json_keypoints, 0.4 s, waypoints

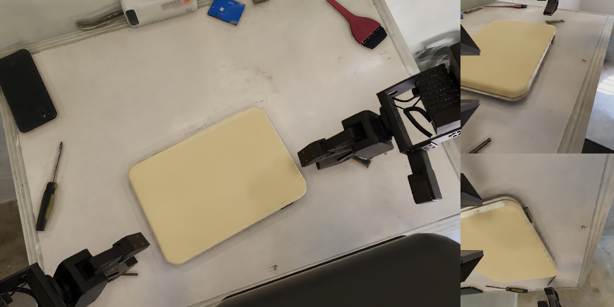R 293 -146 77, 1 78 -62, 9 62 78, 50. L 239 182 74, 26 -73 -64, -29 57 -77, 49. Camera 166 43 756, 25 -8 -96, -30 -95 0
{"right": {"points": [292.5, -239.6, 151.2, 290.2, -167.2, 49.4, 296.1, -124.1, 103.7]}, "left": {"points": [207.8, 269.1, 150.3, 228.7, 201.6, 47.3, 248.4, 162.1, 100.4]}}

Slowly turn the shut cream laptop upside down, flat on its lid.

{"right": {"points": [296.3, -249.9, 171.5, 295.6, -178.1, 69.2, 301.1, -134.7, 123.3]}, "left": {"points": [206.3, 278.6, 170.9, 228.8, 210.5, 68.6, 248.6, 171.5, 122.6]}}
